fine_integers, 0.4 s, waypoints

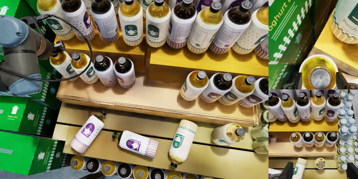R 380 -365 703, 48 1 -88, 0 -100 -2, 88. L 587 373 313, 32 19 -93, 50 -86 0, 58. Camera 271 -47 953, 31 11 -95, 15 -99 -6
37953,-36483,70317,-30300,132,-7742,8760,58692,37306,31282,-28888,-7779,-5590,5829

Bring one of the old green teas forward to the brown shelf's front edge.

37954,-36483,70319,-30300,131,-7742,8760,59030,37426,30688,-28890,-7779,-5566,619
